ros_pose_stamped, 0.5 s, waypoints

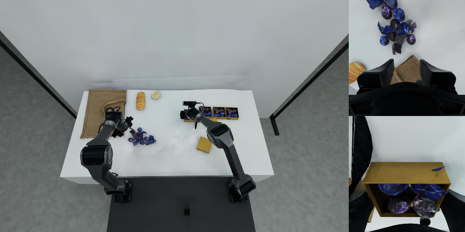R 502 -82 21, 43 -2 -90, 4 100 -1, 85. L 327 318 158, 13 3 -99, -77 64 -8, 47. Camera -116 29 1141, 48 0 -88, 0 -100 0
right_pose: {position: {x: 0.5024, y: -0.0823, z: 0.0211}, orientation: {x: 0.018, y: 0.975, z: -0.009, w: 0.220}}
right_gripper: {position: 0.0845}
left_pose: {position: {x: 0.3266, y: 0.3180, z: 0.1578}, orientation: {x: -0.427, y: 0.902, z: -0.016, w: 0.066}}
left_gripper: {position: 0.0472}

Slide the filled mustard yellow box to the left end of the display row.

right_pose: {position: {x: 0.5164, y: -0.0927, z: 0.0240}, orientation: {x: 0.018, y: 0.976, z: -0.004, w: 0.219}}
right_gripper: {position: 0.0828}
left_pose: {position: {x: 0.3266, y: 0.3179, z: 0.1578}, orientation: {x: -0.427, y: 0.902, z: -0.016, w: 0.066}}
left_gripper: {position: 0.0480}
